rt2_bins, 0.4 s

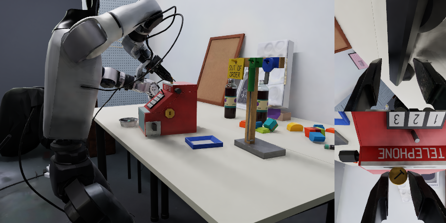R 314 56 192, 72 -11 -68, 16 99 1, 25. L 421 345 32, 58 42 -69, -72 -12 -68, 42. Camera -95 -803 259, 42 89 -19, 91 -42 -1

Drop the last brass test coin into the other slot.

0 128 128 128 128 128 128 193 128 128 128 128 128 128 121
